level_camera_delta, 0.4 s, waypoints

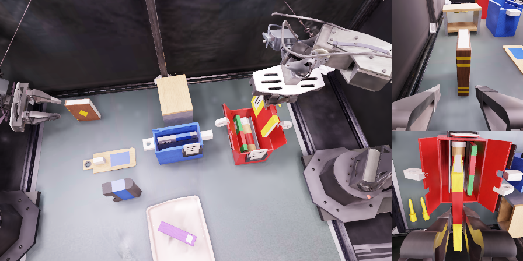R 173 514 323, -14 98 14, -98 -11 -17, 11. L -434 668 403, 93 34 14, 14 3 -99, 42. Camera 732, 0 90 44, 100 0 0

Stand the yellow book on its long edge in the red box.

R510521496502503495489 L502502497499500499501
